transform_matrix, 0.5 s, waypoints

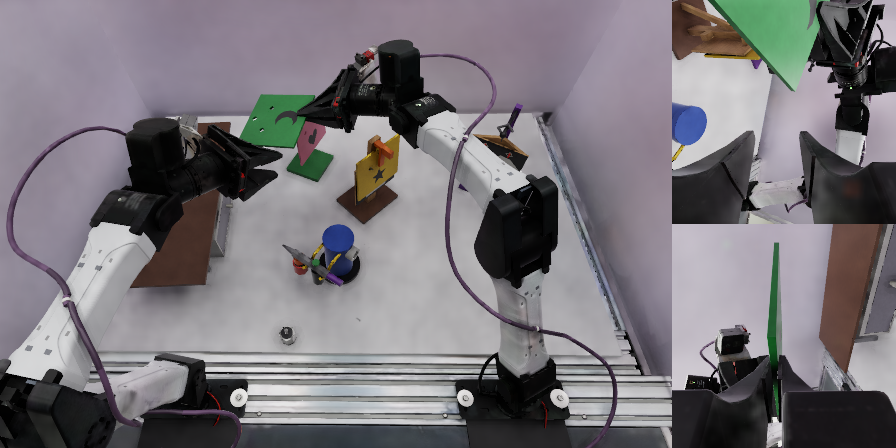R 451 82 316, 30 93 -19, 3 -21 -98, 5. L 324 136 315, 72 -59 -35, 21 -30 93, 39. Camera -133 7 827, 54 2 -84, 1 -100 -3
right matrix: 0.954 0.035 0.298 0.451 -0.284 -0.212 0.935 0.082 0.096 -0.977 -0.193 0.316; gripper: 0.005
left matrix: 0.658 0.211 0.723 0.324 0.748 -0.296 -0.595 0.136 0.089 0.932 -0.352 0.315; gripper: 0.039

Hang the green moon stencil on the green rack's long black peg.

right matrix: 0.873 -0.236 0.426 0.404 -0.453 -0.072 0.889 -0.044 -0.179 -0.969 -0.170 0.341; gripper: 0.000
left matrix: 0.675 0.351 0.649 0.341 0.690 0.011 -0.724 0.079 -0.261 0.936 -0.235 0.345; gripper: 0.038
